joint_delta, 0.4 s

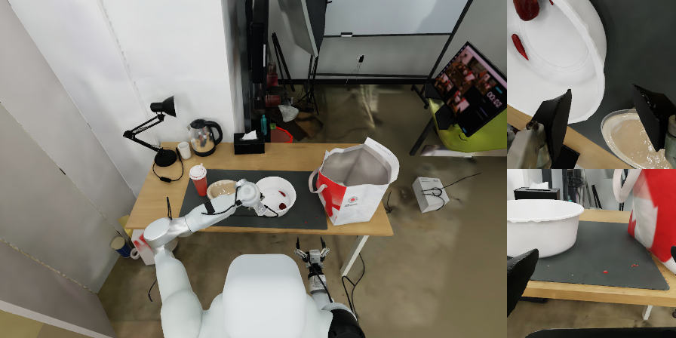R joints -104 87 33 132 0 1 -1, 404 -225 111, 100 -1 -2, 0 -100 8, 98. L joints -18 -62 43 -97 31 11 85, 575 16 135, 45 -9 -89, -50 80 -33, 49. Camera -113 9 1161, 67 1 -75, 0 -100 -2

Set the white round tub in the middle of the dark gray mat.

L475499536508491499489499
